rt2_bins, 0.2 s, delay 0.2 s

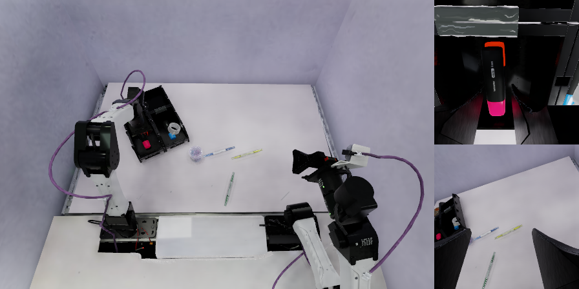R 136 -286 336, 100 4 -9, 1 -93 -38, 82. L 395 301 51, 31 17 -94, 45 -89 -1, 36. Camera -183 2 942, 51 -3 -86, -2 -100 2

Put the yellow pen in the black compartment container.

0 128 128 128 128 128 128 0 124 105 142 126 125 107 164
